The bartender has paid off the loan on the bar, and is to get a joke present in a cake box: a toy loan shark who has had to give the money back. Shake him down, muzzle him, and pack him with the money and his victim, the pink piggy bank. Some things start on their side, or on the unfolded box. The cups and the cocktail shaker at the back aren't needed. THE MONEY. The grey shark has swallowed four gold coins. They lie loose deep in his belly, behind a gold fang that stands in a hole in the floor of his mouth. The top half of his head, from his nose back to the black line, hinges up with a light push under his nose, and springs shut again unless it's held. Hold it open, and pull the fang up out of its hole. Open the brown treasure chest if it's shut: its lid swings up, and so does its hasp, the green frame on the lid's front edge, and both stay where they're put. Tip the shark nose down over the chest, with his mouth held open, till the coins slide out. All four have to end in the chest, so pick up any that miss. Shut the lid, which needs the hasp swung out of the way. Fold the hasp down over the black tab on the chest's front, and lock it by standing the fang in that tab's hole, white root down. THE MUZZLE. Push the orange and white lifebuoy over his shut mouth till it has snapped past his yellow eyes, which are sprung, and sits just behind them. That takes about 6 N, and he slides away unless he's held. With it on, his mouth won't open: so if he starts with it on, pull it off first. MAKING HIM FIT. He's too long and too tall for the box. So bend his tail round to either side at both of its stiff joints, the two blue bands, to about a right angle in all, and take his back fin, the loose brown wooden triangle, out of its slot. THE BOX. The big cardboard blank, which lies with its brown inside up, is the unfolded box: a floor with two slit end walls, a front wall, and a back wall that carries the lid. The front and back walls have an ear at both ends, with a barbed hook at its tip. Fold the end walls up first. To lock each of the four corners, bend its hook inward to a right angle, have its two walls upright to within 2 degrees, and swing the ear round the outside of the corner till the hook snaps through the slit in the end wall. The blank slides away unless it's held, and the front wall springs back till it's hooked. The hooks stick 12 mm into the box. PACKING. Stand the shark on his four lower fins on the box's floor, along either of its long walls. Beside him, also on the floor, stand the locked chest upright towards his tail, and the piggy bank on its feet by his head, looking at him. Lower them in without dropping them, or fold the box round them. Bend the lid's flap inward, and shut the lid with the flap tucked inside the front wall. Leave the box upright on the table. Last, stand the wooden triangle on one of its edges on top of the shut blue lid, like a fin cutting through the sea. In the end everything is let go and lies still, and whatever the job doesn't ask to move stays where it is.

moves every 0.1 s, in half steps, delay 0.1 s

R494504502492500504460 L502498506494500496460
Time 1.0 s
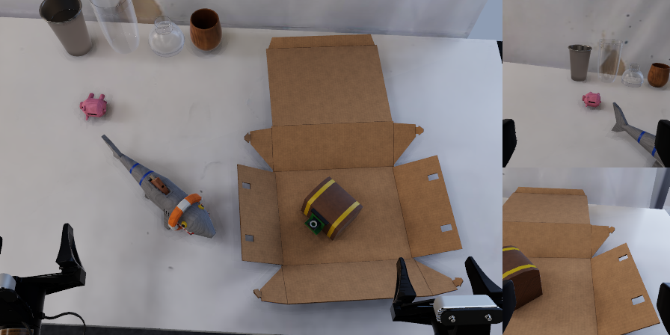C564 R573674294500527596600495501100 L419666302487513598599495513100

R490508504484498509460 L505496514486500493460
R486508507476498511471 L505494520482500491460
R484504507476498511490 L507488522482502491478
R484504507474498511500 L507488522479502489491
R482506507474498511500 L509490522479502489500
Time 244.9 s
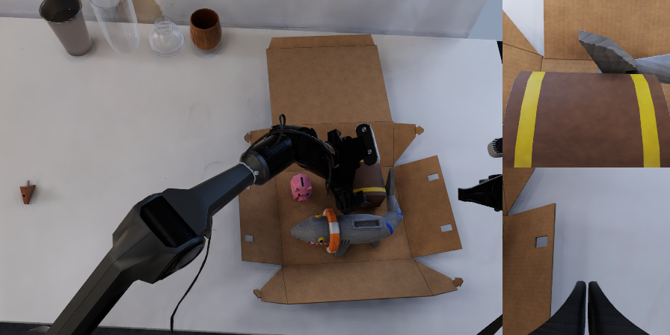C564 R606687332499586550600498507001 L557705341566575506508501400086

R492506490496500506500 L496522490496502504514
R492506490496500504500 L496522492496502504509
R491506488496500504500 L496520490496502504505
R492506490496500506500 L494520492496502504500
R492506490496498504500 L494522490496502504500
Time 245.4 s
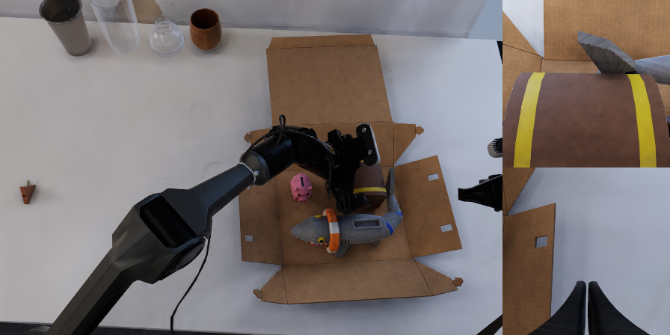C564 R606687332499586550600498507001 L557705341566575506508501400095

R491506488496498504500 L494522492496502506500
R491506488496500504500 L494522492496502506500
R492506490496500506500 L494524490496502506500
R492506490496500506500 L487502489496502506500
R491506488496500504500 L481478489496502506500
R492506490496500504500 L459448486496502508500
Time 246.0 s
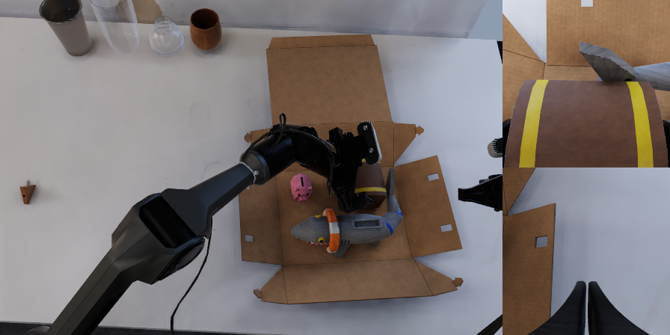C564 R606687332499586550600498507001 L558702341567574507509502400095

R492506490496500506500 L437430483494504508500
R491506488496500504500 L445462486492504510500
R492506490496500504500 L460500494492502510500
R492506490496500506500 L474532493492502510500
R492506490496500504500 L480546491493502512500
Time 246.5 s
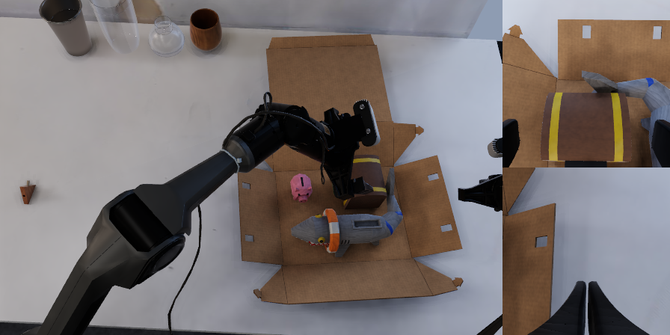C564 R606687332499586550600498507001 L552686341568572508508503400095

R491506488496500504500 L483542489492502510500
R492506490496500504500 L486536491494502510500
R492506490496498504500 L486536493494502510500
R492506490496498504500 L486534493494502508500
R491506488496500504500 L488534493494502508500
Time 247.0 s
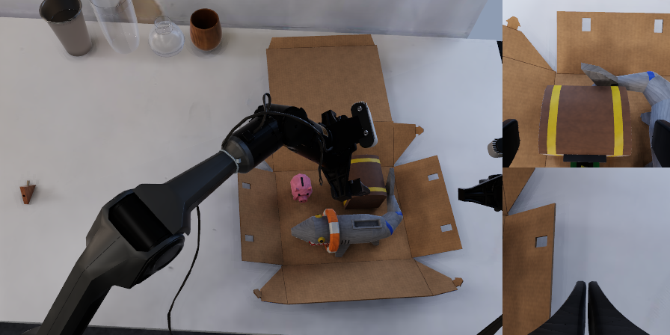C564 R606687332499586550600498507001 L552687341567573507508502400095

R492506490496500504500 L488534493494502508500
R492506490496500506500 L488532493494502508500
R492506490496500504500 L488532493494502508500
R491506488496500504500 L488532493494502508500
R492506490496500506500 L488534493494502508500
R492506490496498504500 L488534493494502508500
R491506488496500504500 L490530492494502508500
R492506490496500504500 L490526494494502506500
R492506490496500506500 L490526494494502506500
